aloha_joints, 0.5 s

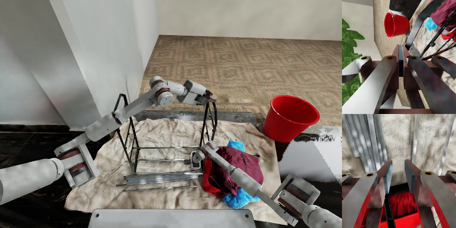R joints 134 -89 -143 -45 25 61 -52, 610 -122 71, 33 3 -94, 94 0 33, 21. L joints -132 -100 149 -85 -26 57 82, 670 -183 560, 40 -73 -55, -25 48 -84, 0. Torso joints 84. Base. Camera 113 1 1029, 71 0 -71, 0 -100 0
[-2.312, -1.750, 2.598, -1.488, -0.461, 0.999, 1.439, 0.00, 2.345, -1.556, -2.489, -0.779, 0.428, 1.065, -0.910, 0.27, 0.084, 0.000, 0.000, 0.000]

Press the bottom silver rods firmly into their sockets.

[-2.329, -1.752, 2.601, -1.477, -0.480, 1.027, 1.443, 0.00, 2.338, -1.556, -2.486, -0.792, 0.438, 1.109, -0.916, 0.28, 0.084, 0.000, 0.000, 0.000]
